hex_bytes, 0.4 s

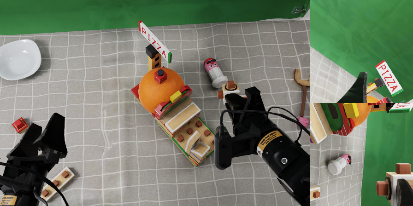R 153 665 275, -33 52 79, -12 -85 51, 13. L -198 617 209, 14 12 98, 70 -72 -1, 73. Camera 929, 0 92 38, 100 0 0

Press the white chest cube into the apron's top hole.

7CA75D7CC8F678E9FAFFF5B77D387A7E66B69EF439
